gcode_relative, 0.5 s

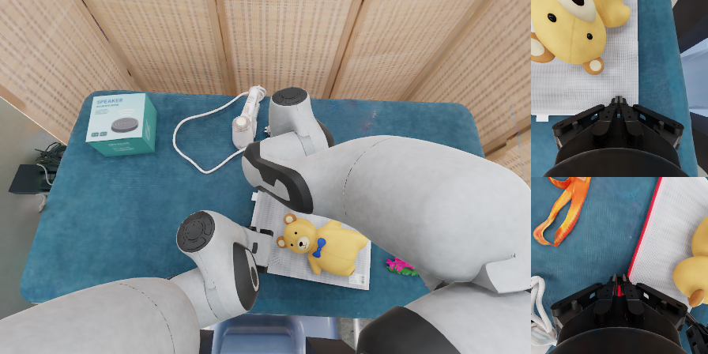R 551 -63 34, -18 -9 -98, -97 -18 19, 9. L 337 24 26, -1 -26 -97, -99 12 -2, 1. Camera 280 -5 754, 36 2 -93, 6 -100 0

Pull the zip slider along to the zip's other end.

T1 G91 G1 X-0.4 Y0.7 Z-0.5 A0.0 B0.0 C0.0 S0.3
T2 G91 G1 X-0.1 Y0.4 Z-4.6 A0.0 B0.0 C0.0 S0.4
